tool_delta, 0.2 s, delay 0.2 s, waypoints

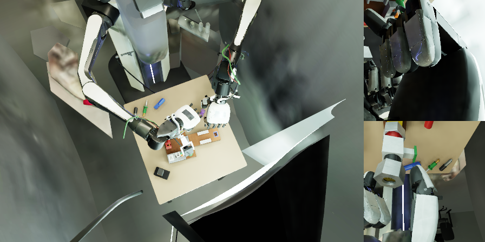R -10 1308 379, -41 74 53, -82 -5 -57, 52, tips 42 112 68, 46 35 75, 22 75 5, 35 74 -9, 46 75 -28. L 102 1325 423, -78 62 10, 8 26 -96, 34, tips 38 -104 73, 39 -44 75, 22 -73 14, 36 -74 -2, 51 -73 -16. Camera 1452, 0 96 28, 100 0 0

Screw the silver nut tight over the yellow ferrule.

R501496498491496502472t501492499i500507498 L500500501500500500506t500501500i500499500
